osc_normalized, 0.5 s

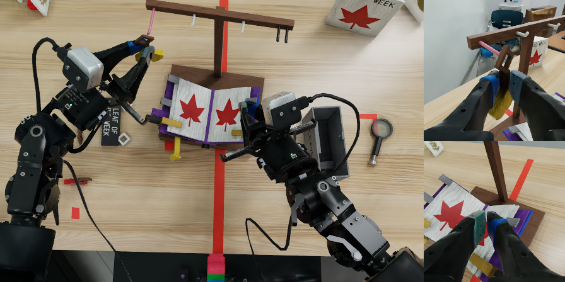R 339 -44 162, 79 46 -41, 40 -89 -21, 0. L 399 108 253, 73 -68 0, -68 -73 0, 10. Camera 132 7 822, 22 0 -98, 1 -100 0

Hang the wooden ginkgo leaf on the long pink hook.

[0.000, 0.000, 0.000, 0.000, 0.000, 0.000, 1.00, -0.007, -0.006, -0.002, -0.001, -0.001, -0.008, 1.00]
